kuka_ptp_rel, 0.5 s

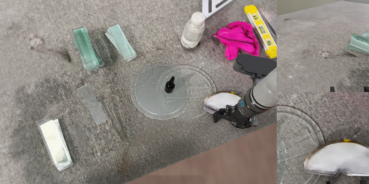R joints 38 76 -111 -89 -110 -97 231, 313 -282 21, -2 0 -100, -24 -97 1, 61. L joints -1 -102 24 96 110 105 -123, 335 413 133, 75 -31 -58, -39 -92 -1, 62. Camera 148 -2 705, 36 -1 -93, 0 -100 1

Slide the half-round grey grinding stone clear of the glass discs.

R: PTP_REL {A1 0.87, A2 0.09, A3 0.96, A4 4.71, A5 -0.69, A6 1.05, A7 0.94}
R: GRIP(61.9)
